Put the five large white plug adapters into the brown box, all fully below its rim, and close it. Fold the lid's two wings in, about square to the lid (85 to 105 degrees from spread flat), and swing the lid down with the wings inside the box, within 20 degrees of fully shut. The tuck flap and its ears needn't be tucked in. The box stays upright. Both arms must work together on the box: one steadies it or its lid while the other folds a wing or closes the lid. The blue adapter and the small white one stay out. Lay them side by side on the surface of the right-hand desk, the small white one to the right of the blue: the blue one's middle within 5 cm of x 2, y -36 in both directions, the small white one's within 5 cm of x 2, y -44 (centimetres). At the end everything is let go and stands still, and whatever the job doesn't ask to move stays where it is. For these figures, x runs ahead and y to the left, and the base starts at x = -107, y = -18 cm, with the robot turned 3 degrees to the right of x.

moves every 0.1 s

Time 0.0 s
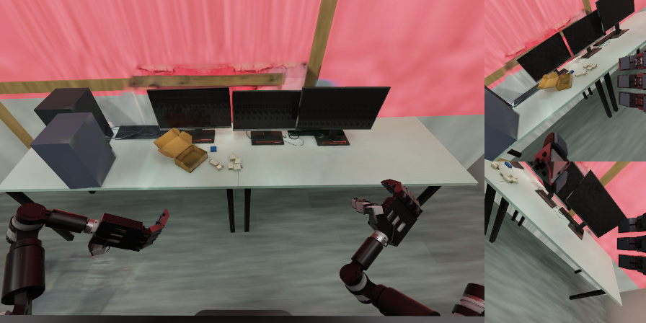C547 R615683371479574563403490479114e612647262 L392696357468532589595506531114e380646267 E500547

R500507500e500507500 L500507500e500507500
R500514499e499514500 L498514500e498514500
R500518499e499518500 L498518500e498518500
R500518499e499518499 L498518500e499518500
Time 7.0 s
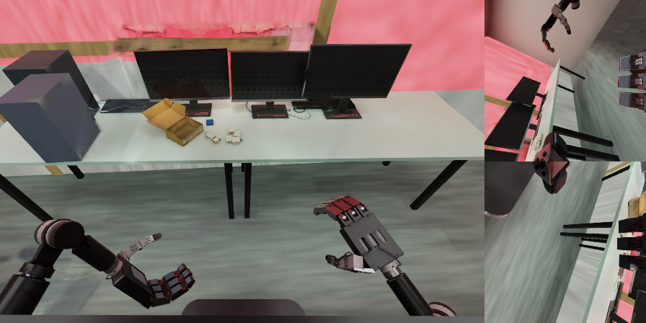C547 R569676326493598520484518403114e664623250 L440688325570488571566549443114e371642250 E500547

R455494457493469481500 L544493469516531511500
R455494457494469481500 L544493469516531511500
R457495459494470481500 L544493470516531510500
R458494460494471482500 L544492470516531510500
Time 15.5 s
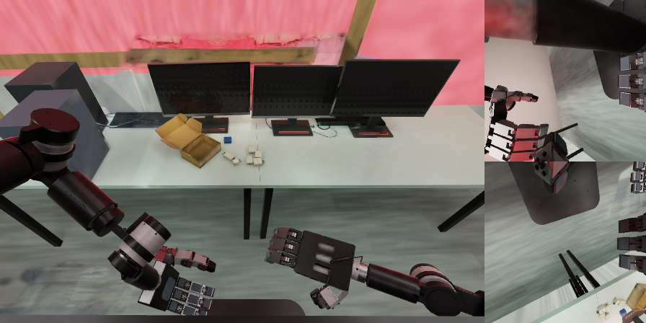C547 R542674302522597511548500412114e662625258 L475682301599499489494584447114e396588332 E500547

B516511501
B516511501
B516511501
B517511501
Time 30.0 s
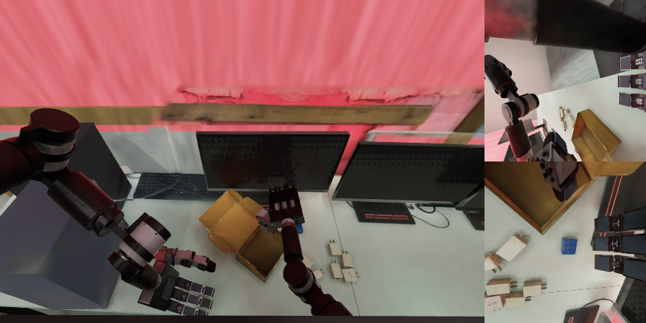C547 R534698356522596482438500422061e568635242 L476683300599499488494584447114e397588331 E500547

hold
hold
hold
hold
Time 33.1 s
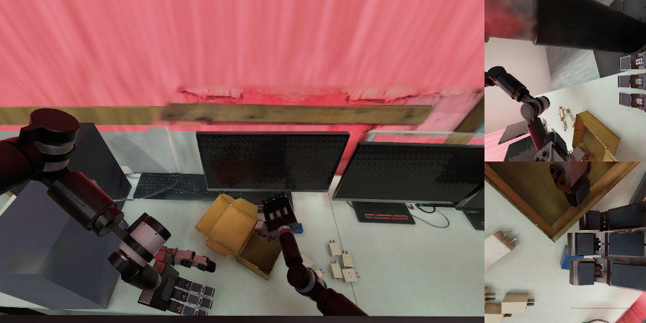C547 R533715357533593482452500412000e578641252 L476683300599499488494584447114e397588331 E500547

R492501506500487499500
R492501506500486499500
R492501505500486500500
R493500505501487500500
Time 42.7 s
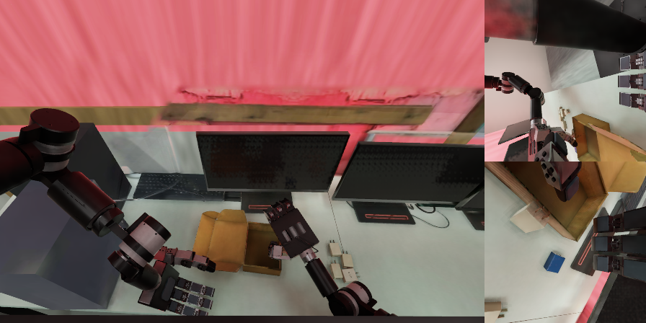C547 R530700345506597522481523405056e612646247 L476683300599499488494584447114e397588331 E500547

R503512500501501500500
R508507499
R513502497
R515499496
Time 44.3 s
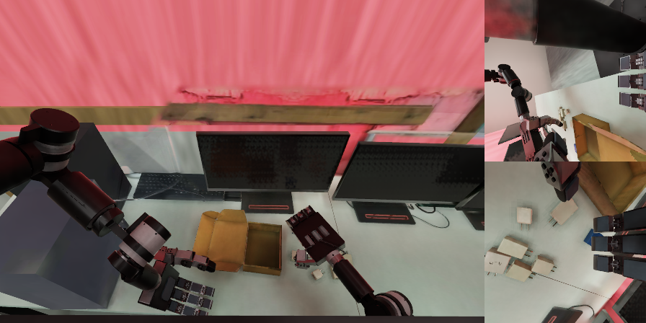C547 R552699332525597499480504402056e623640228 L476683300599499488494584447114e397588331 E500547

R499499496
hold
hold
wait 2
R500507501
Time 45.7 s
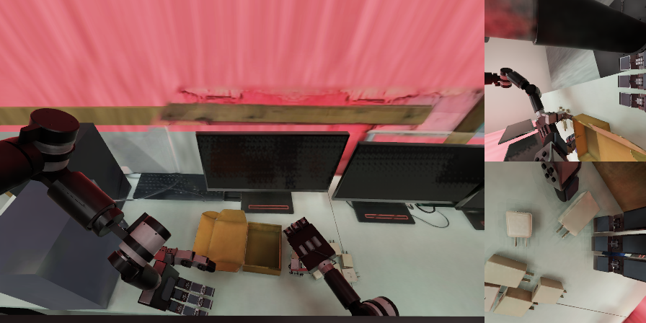C547 R551717332525597497478503402043e621643236 L476683300599499488494584447114e397588331 E500547

R501505505500501500476
R500503503500500500495
R500501501500500500491
hold
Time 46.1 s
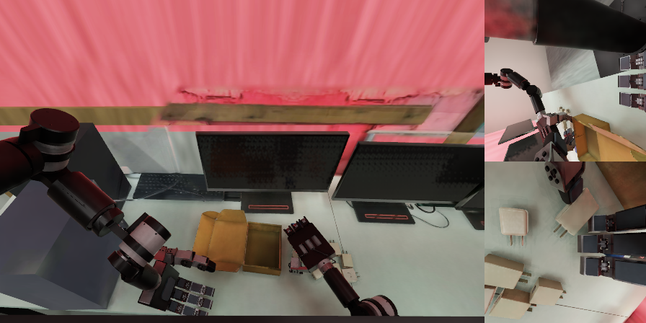C547 R551718333525597497477503403023e621643237 L476683300599499488494584447114e397588331 E500547

hold
R500496499
R500492500
R500481500
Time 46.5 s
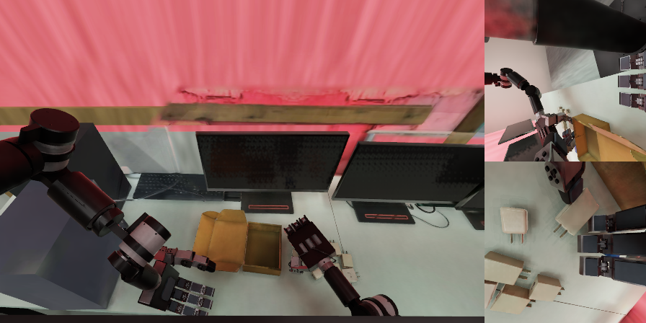C547 R551715334526597498478504403023e621643236 L476683300599499488494584447114e397588331 E500547

R500472499
R500476499
R500484499
R500493499
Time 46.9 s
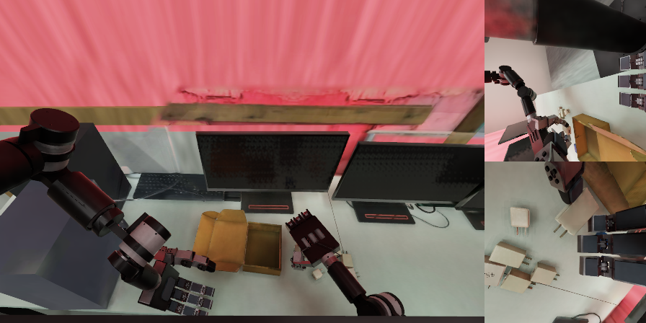C547 R551706334525597498478504403023e621642231 L476683300599499488494584447114e397588331 E500547

hold
hold
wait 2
R495497502502500500500
R489495505504499499500
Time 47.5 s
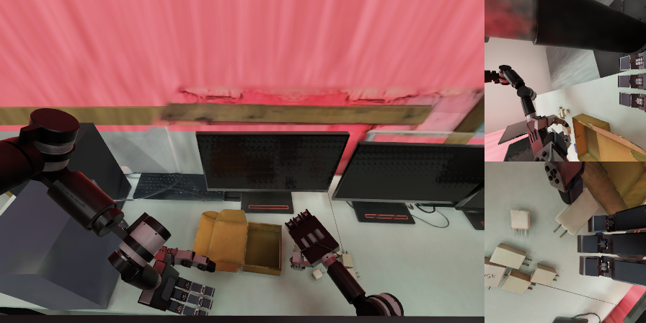C547 R550706334526597499478505403023e620642232 L476683300599499488494584447114e397588331 E500547

R476488511507498498500
R466482516511498498500
R457483519514498498500
R454488521515498497500
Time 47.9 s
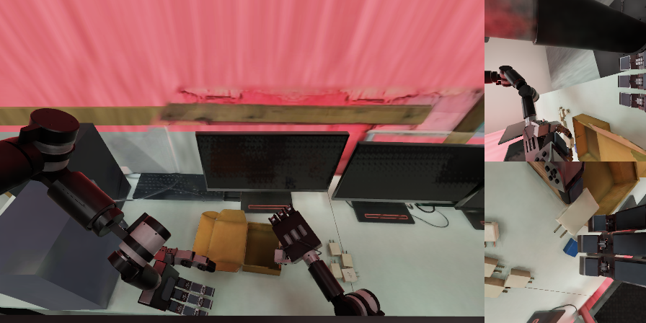C547 R535700340529594516481522404023e610644237 L476683300599499488494584447114e397588331 E500547

R451495522515498498500
R450503523516498498500
R463512517512498498500
R475519512508499499500
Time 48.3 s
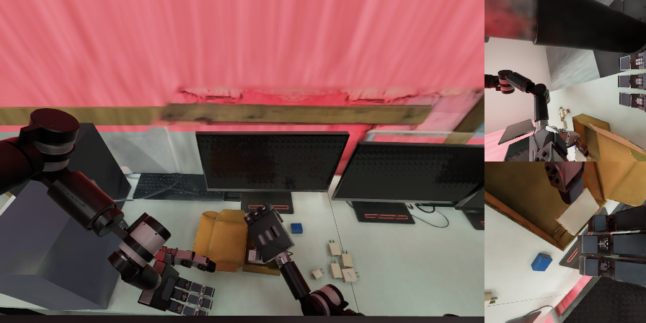C547 R518704348531589534485540410023e593646250 L476683300599499488494584447114e397588331 E500547

R489518506504500499500
R496512502
R498505501500500500516
R499501501500499500516
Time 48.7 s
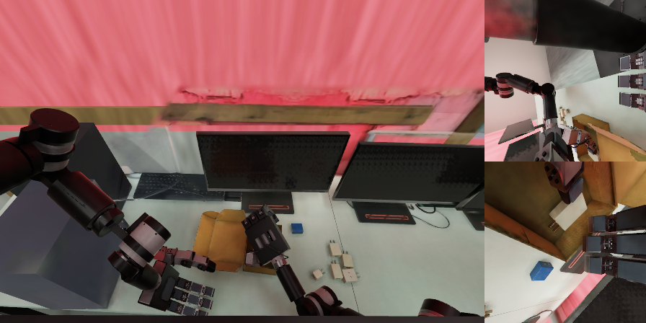C547 R517709349532588535485542410036e588645255 L476683300599499488494584447114e397588331 E500547

R500499501500500500519
R500500500500500500514
hold
hold
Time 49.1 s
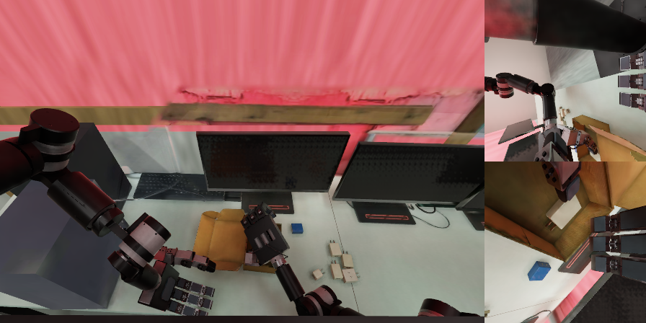C547 R517708349532588536485542410051e588645255 L476683300599499488494584447114e397588331 E500547

hold
hold
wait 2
R500489500
R500479500
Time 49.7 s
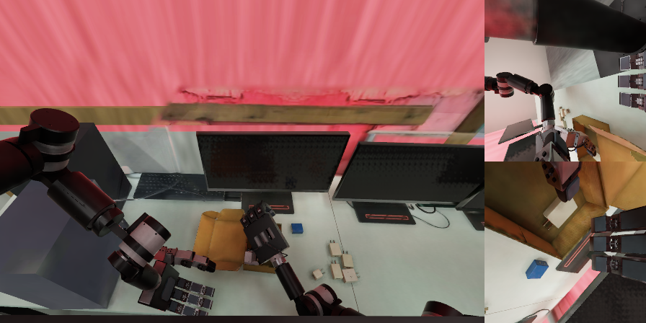C547 R516705349531588537486542411052e591645253 L476683300599499488494584447114e397588331 E500547

R510477492498497500500
R519478486495493499500
R535493476491488498500
R546506468488484498500
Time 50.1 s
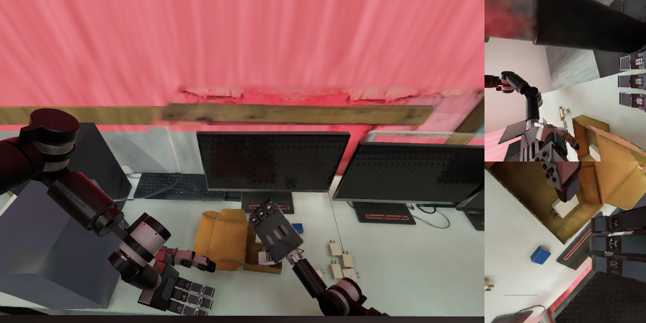C547 R525698342527591532498534406052e613645247 L476683300599499488494584447114e397588331 E500547

R552511465487483496500
R552510467488483496500
R553510468488482497500
R553510468488482497500
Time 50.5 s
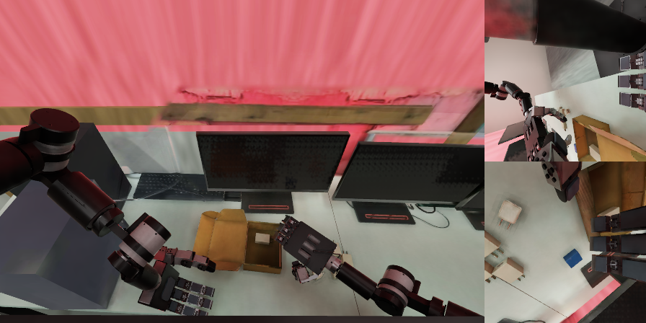C547 R546702326523595519524514404051e648636255 L476683300599499488494584447114e397588331 E500547

R551508472490484496500
R548508474490484497500
R534506483493489498500
R523503493497493498500
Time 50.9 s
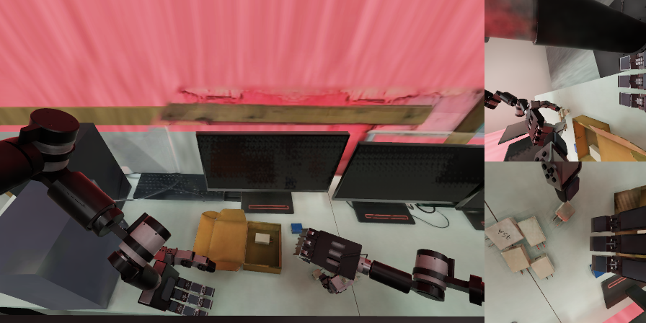C547 R563705317523597510541500409052e666622267 L476683300599499488494584447114e397588331 E500547

R510501496499497499500
R503500501e501499497
hold
hold
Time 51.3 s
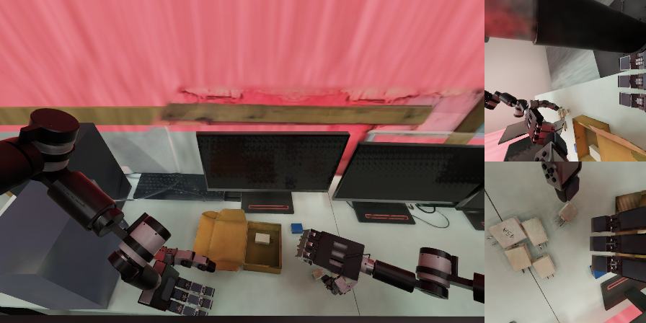C547 R564705317523597511543500410052e667620268 L476683300599499488494584447114e397588331 E500547

hold
hold
R499509500
R498517499
R497523499
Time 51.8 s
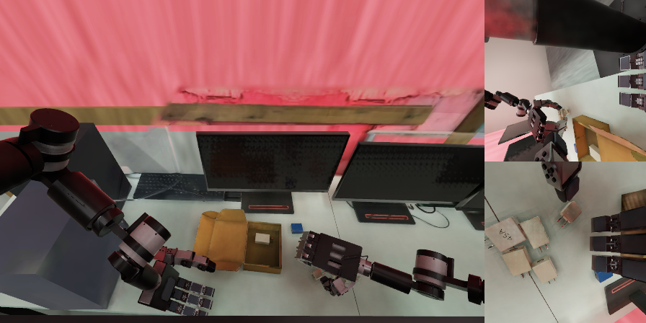C547 R564710317523597511543500410052e665623267 L476683300599499488494584447114e397588331 E500547

R497526499
R498520499e487513492
R498512499e491510490
R499509501500500500471
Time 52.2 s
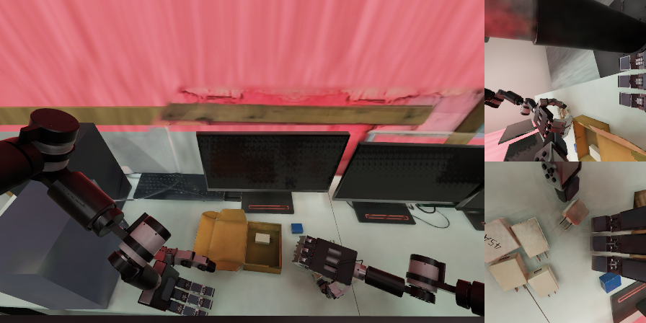C547 R563717317523597511543500410036e661627266 L476683300599499488494584447114e397588331 E500547

R498508502499500500471
R499504502500500500494
R499502501500500500491
R500501500e498503493
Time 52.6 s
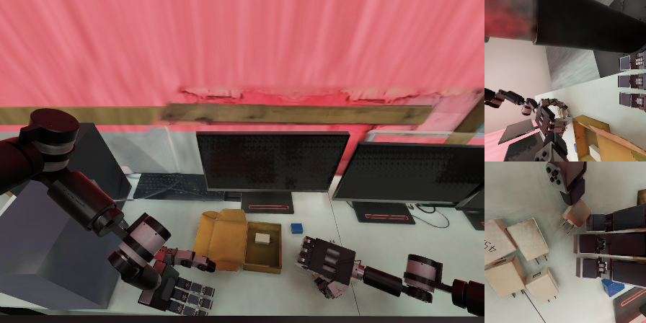C547 R563718317523597510543499410013e660628266 L476683300599499488494584447114e397588331 E500547

Re498502492
R501497499
R500493500
R500481501
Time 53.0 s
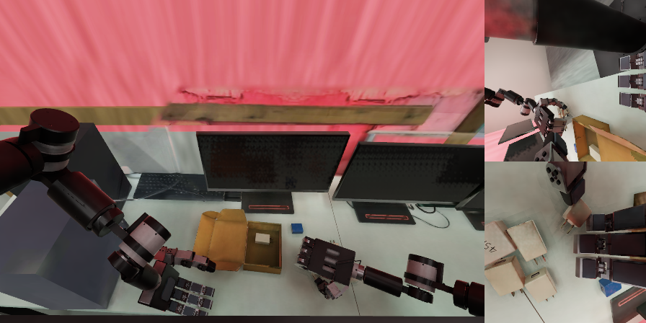C547 R562716316523597510543499410013e660627264 L476683300599499488494584447114e397588331 E500547

R501471501
R501475501
R502483502
R501492501
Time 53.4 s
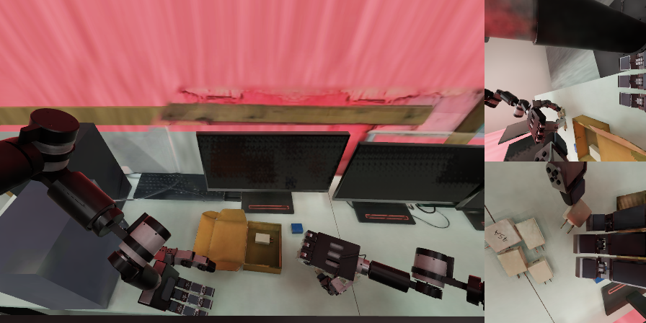C547 R562707317523597510543499410013e665623265 L476683300599499488494584447114e397588331 E500547

R500498501
hold
hold
hold
R501499502
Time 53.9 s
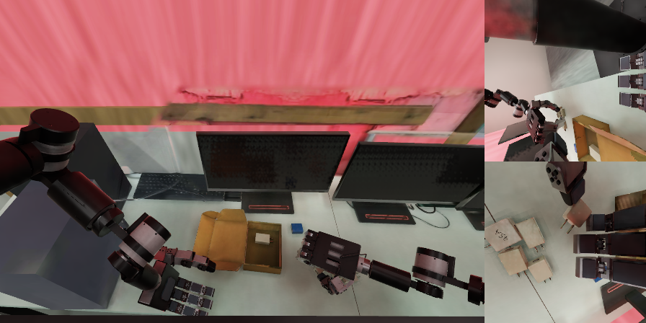C547 R562707317523597510543499410013e665623265 L476683300599499488494584447114e397588331 E500547

hold
hold
hold
hold
R508501501
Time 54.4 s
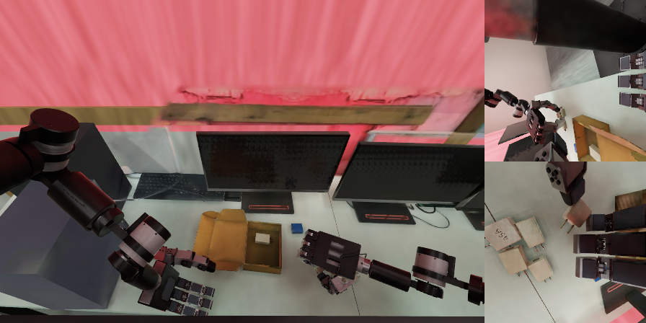C547 R563707317523597510543499410013e666623264 L476683300599499488494584447114e397588331 E500547

R517502503500502500500
R536503506500506500500
R550503507500508500500
R559505507500509500500
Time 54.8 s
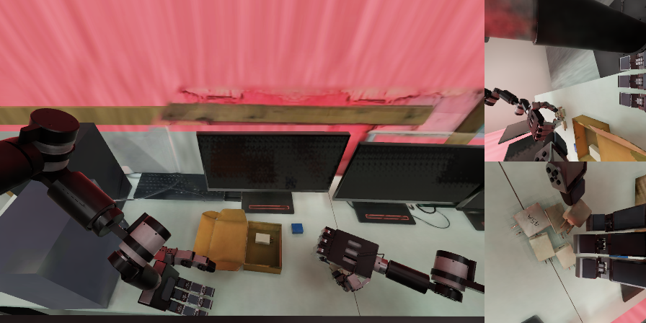C547 R579708320523597508535500406013e670618260 L476683300599499488494584447114e397588331 E500547

R561505508500509500500
R562505508500509500500
R561504508500509500500
R561504508499509500500
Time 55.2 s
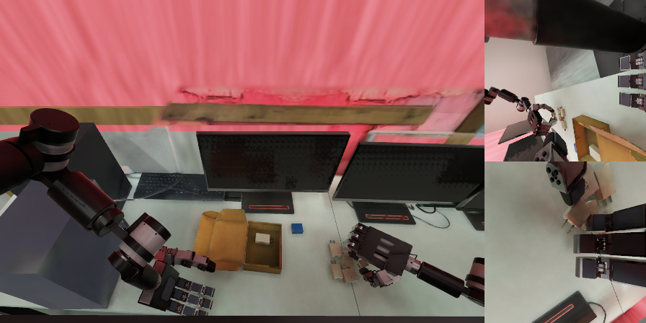C547 R605710323524597505522499402013e676611256 L476683300599499488494584447114e397588331 E500547

R562504509500509500500
R562504509500508499500
R560504508500508500500
R561504510501509500500
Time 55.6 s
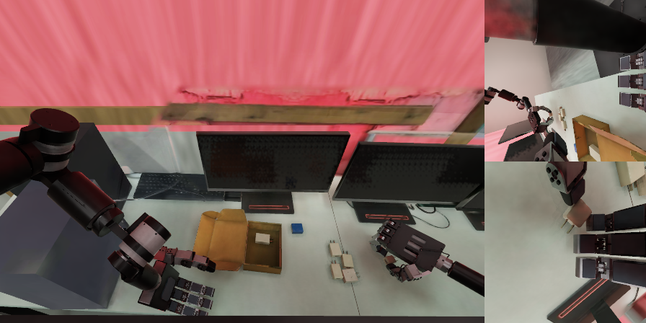C547 R632712328525597502509500400013e678608255 L476683300599499488494584447114e397588331 E500547

R561504509500509500500
R554507508500508500500
R548511508500507500500
R525514505500504500500
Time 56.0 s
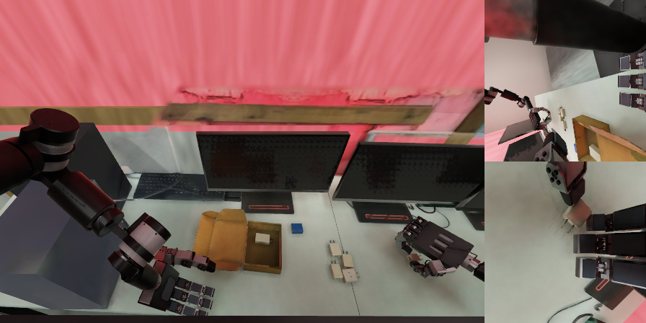C547 R654715331526597498498499400013e676611255 L476683300599499488494584447114e397588331 E500547

R506516502
R498509500500500500517
R499502501501500500517
R499500500500500500520
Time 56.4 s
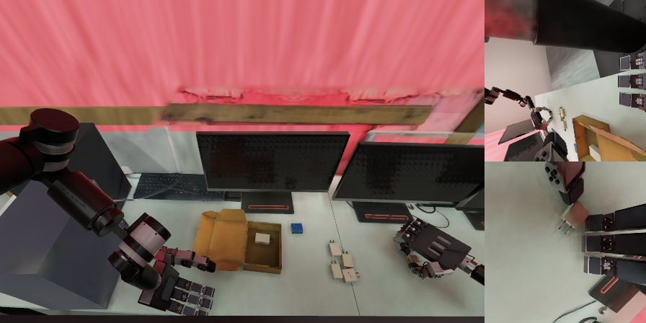C547 R654718331525597499497500400034e673615256 L476683300599499488494584447114e397588331 E500547

R500500500500500500515
R500500500500500500505
hold
hold
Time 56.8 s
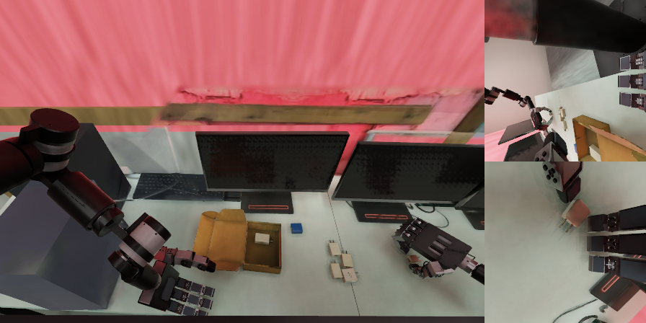C547 R654718331526597499497500400043e674613256 L476683300599499488494584447114e397588331 E500547

hold
R497487500
R495474501
R476478503500500498500
R455489505501499496500
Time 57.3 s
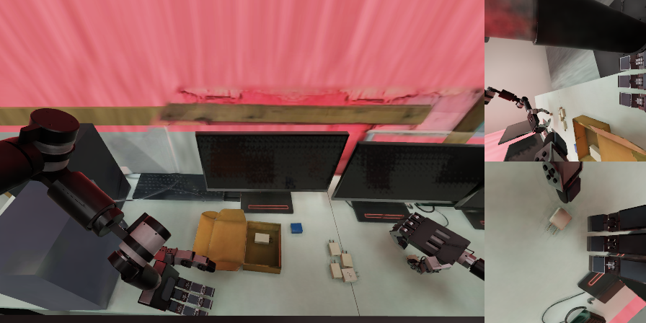C547 R646711333528596500498501400044e678606254 L476683300599499488494584447114e397588331 E500547

R442493505500499497500
R441495506500500496500
R440495508500500496500
R440496508500500496500
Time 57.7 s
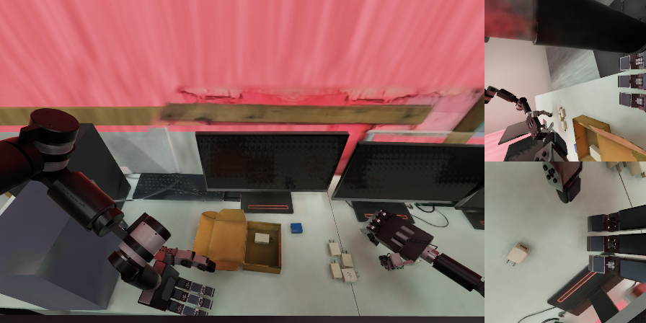C547 R621709335535594502499502400044e676609253 L476683300599499488494584447114e397588331 E500547

R441495511500500496500
R441495513500500497500
R441495517501500497505
R441495518501499496505
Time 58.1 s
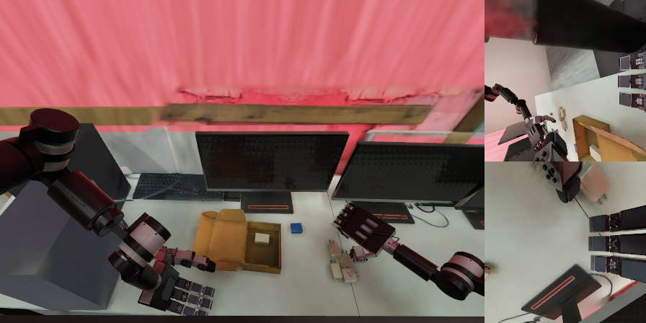C547 R597707341541591503500503400048e666621253 L476683300599499488494584447114e397588331 E500547

R442495521500499496500
R443495523500500497506
R443495525501500497509
R443495526501500497500
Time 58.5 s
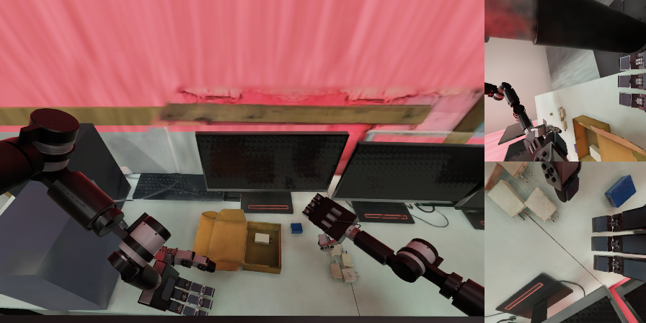C547 R573705351547588504501504400056e647636256 L476683300599499488494584447114e397588331 E500547

R446494525501500497500
R447494524500499497500
R462496517500499498506
R476497511501500499506e470508505
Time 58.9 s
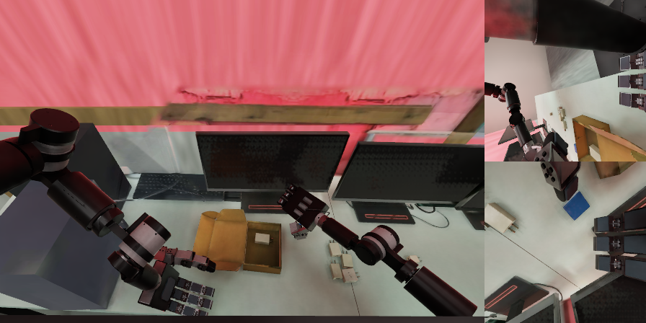C547 R555703360550586506502506400060e629644262 L475683300599499489494584447114e397588331 E500547

R489499505e483504499
R495500500
hold
hold
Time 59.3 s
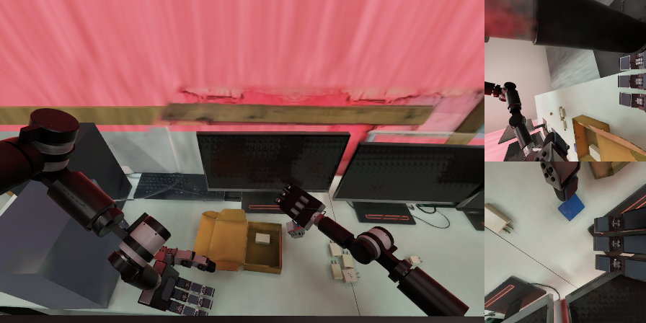C547 R553703361550586506502505400060e625644262 L476683300599499488494584447114e397588331 E500547

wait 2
R501509499500499499500
R501517499
R502525499
R501527500500499500500
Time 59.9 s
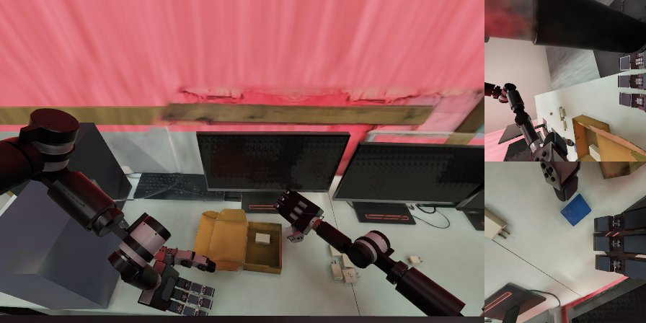C547 R554711360551586506503505400060e626644264 L476683300599499488494584447114e397588331 E500547

R501520500
R501512501
R500509503500500500475
R500507505500500500475
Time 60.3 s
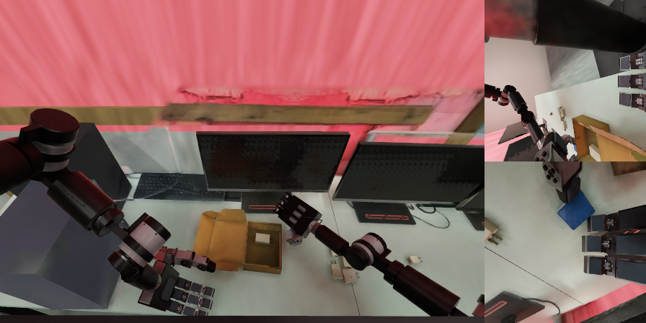C547 R554716361551586506504505400035e626644267 L476683300599499488494584447114e397588331 E500547

R500504503500500500495
R500502501500500500491
R500500500
hold
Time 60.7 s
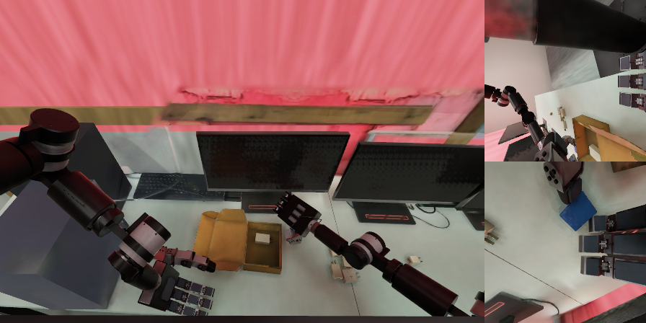C547 R554717362551586507504506400026e626644268 L476683300599499488494584447114e397588331 E500547

R500496500
R500493500
R500481500
R500471500
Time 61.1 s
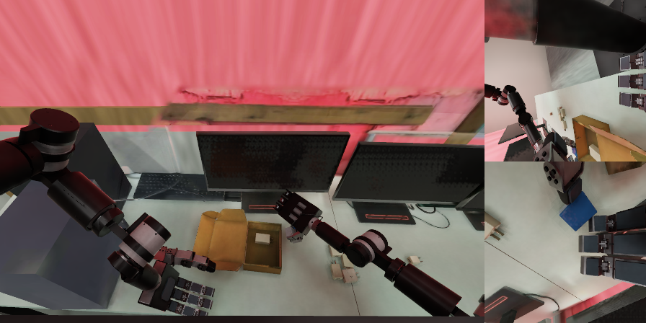C547 R554711362551586506503505400026e627644267 L476683300599499488494584447114e397588331 E500547

R500475500
R501484499
R501493499
hold
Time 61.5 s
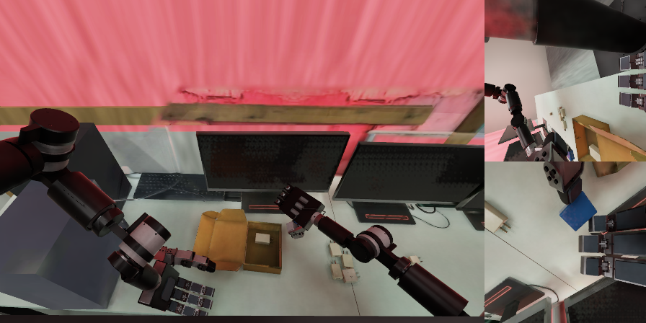C547 R554705362550586506503505400026e627644264 L476683300599499488494584447114e397588331 E500547

hold
hold
R507501497
R514501494
R531503488
